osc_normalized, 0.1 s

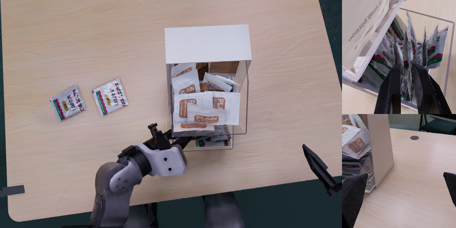R 166 -278 189, 89 38 -27, 38 -92 -6, 82. L 216 -51 101, 42 -82 -38, -87 -25 -42, 12. Camera 140 -11 715, 19 -2 -98, -14 -99 -1

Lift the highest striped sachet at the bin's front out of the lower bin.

[0.000, 0.000, 0.000, 0.000, 0.000, 0.000, -1.00, 0.000, 0.001, -0.003, 0.000, 0.000, 0.000, 0.77]
